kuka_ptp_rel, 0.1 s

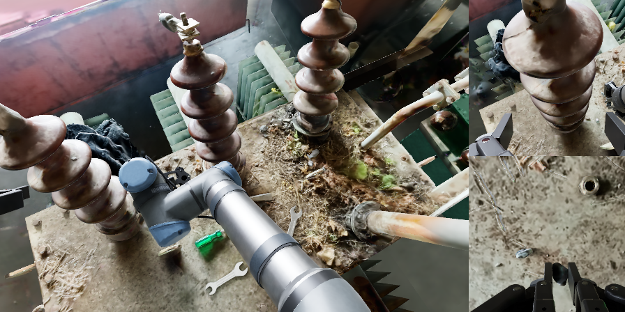R joints 122 -65 104 -129 -90 -264, 427 147 44, 0 0 -100, -91 -42 1, 17. L joints 73 -126 111 -102 -80 -16, 374 345 433, 49 2 -87, 1 -100 -2, 87. Camera 250 -44 857, 39 -3 -92, -4 -100 2

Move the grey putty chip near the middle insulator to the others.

R: PTP_REL {A1 -0.01, A2 0.33, A3 0.19, A4 -0.54, A5 0.00, A6 0.01}
R: GRIP(0.1)
